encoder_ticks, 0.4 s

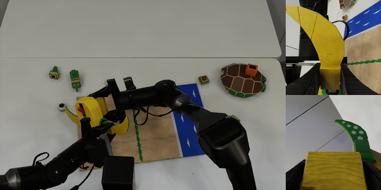R joints 33 127 -93 90 57 8, 340 144 192, -7 96 -28, -52 -27 -81, 60. L joints -59 62 -24 -64 -26 114, 240 87 224, 78 -53 -34, -53 -25 -81, 22. Camera -239 -34 1082, 58 3 -82, 6 -100 0
2423,3498,990,3067,2698,2136,60,1381,2757,1770,1320,1753,3341,22

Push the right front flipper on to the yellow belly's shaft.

2428,3500,992,3075,2722,2141,19,1381,2757,1770,1320,1753,3341,0
